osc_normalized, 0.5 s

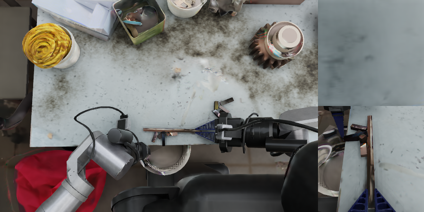R 177 49 11, 3 84 -54, 100 -3 1, 11. L 102 246 -57, -1 -24 -97, 15 -96 23, 2. Camera 154 206 841, 13 -3 -99, 0 -100 3

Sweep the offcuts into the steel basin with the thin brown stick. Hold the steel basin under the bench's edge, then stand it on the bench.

[-0.312, 0.007, 0.004, 0.000, 0.000, 0.000, 1.00, 0.000, 0.000, 0.000, 0.000, 0.000, 0.000, 1.00]
